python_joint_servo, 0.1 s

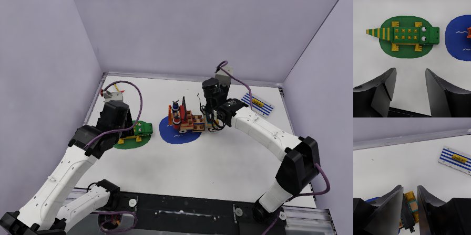R joints 39 99 83 -15 50 19, 435 -106 266, 92 -24 -32, -24 -97 5, 21. L joints -23 51 58 -52 -25 -26, 235 271 239, 74 15 -65, 22 -97 4, 50. Camera -135 50 882, 56 2 -83, 7 -100 3
right.servo_j([0.675, 1.722, 1.457, -0.260, 0.876, 0.332])
right.gripper.move(0.021)
left.servo_j([-0.408, 0.887, 1.012, -0.916, -0.431, -0.450])
left.gripper.move(0.050)

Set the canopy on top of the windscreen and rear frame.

right.servo_j([0.592, 1.682, 1.366, -0.105, 0.828, 0.277])
right.gripper.move(0.022)
